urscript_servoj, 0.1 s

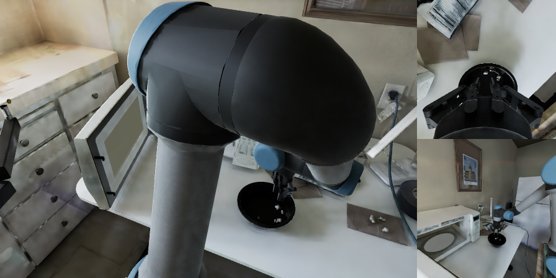R joints -198 -76 123 -137 -90 40, 491 -15 85, 0 -1 -100, -85 -53 0, 27. Camera -129 -6 728, 75 28 -60, 35 -94 1
servoj([-3.4472, -1.3286, 2.1447, -2.3946, -1.5718, 0.7030])
rq_move(175)

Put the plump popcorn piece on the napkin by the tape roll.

servoj([-3.4419, -1.3272, 2.1492, -2.3947, -1.5739, 0.7079])
